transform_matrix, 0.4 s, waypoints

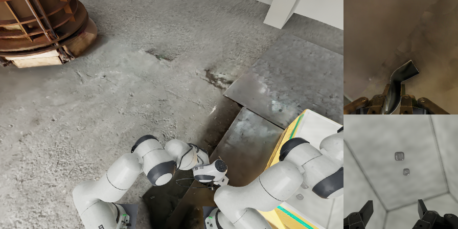R 232 -900 401, -13 19 -97, -83 -56 0, 75. L 234 -261 45, -1 3 -100, -98 -19 0, 19. Camera -111 -2 1353, 57 0 -82, 2 -100 2
right matrix: 0.546 -0.828 -0.131 0.232 -0.806 -0.561 0.187 -0.900 -0.228 0.003 -0.974 0.401; gripper: 0.075
left matrix: 0.192 -0.981 -0.009 0.234 -0.981 -0.192 0.026 -0.261 -0.027 0.004 -1.000 0.045; gripper: 0.019

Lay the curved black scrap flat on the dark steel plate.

right matrix: 0.545 -0.828 -0.133 0.232 -0.806 -0.561 0.188 -0.899 -0.230 0.004 -0.973 0.401
left matrix: 0.209 -0.978 0.026 0.245 -0.978 -0.208 0.024 -0.264 -0.018 -0.030 -0.999 0.045; gripper: 0.000
